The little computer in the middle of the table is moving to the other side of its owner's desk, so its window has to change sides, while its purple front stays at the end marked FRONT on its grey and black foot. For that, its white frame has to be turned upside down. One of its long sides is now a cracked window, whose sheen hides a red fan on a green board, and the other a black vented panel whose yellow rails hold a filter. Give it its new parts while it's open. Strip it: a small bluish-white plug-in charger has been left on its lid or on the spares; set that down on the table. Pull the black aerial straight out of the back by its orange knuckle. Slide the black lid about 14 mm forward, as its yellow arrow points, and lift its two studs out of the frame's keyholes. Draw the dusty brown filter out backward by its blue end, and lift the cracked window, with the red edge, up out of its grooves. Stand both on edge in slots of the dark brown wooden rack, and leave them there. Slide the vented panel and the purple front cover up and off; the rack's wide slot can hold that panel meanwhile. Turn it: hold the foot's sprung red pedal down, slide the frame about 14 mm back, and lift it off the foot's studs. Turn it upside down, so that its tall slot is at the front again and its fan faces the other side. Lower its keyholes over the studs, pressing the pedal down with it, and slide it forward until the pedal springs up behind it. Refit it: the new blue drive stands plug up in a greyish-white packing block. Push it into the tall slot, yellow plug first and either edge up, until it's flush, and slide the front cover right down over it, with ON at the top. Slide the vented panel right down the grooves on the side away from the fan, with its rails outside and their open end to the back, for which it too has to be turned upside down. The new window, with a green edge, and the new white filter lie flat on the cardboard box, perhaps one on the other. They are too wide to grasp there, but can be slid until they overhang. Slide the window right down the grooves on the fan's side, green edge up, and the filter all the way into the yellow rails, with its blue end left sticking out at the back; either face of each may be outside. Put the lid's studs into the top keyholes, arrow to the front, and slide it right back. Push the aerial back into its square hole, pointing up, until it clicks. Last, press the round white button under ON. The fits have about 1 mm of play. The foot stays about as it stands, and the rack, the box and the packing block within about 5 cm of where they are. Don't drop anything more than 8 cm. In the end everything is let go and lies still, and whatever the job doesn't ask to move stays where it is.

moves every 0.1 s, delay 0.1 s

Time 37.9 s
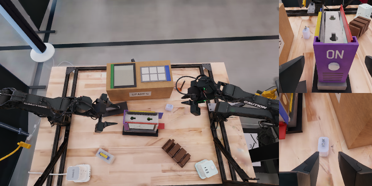C566 R556727341431571509515502599024 L469712316590543496496500400079

R491492491499499497500 L502498498
R491492491500498498500 L501498498500501500500
R494494493 L501498498
R493494493500499498500
R492493492
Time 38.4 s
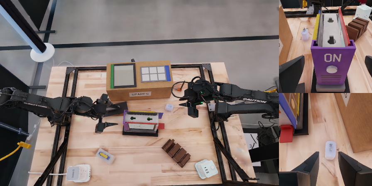C566 R552724337434575507513502599024 L470711315590543495495500400079

R491492490500499498500
R491494491500499498500
R490493491500498498500
R490493491500499498500
R491493490500499497500
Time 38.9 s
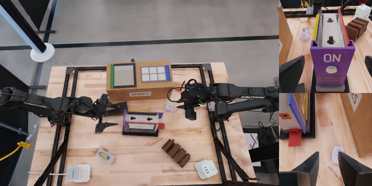C566 R548721332437577506511501599024 L470711315590543495495500400079

R494495493
R493495494500499498500
R490495493
R489494491500498498500
R489494491
